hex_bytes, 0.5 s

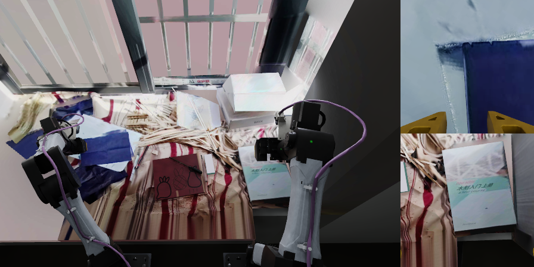R 231 625 365, 2 89 46, 100 -2 -1, 93. L -537 913 552, -7 90 44, 99 0 17, 26. Camera 942, 0 82 57, 100 0 0

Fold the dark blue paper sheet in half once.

8008008008008008000007FB7F97FF800800800BAB
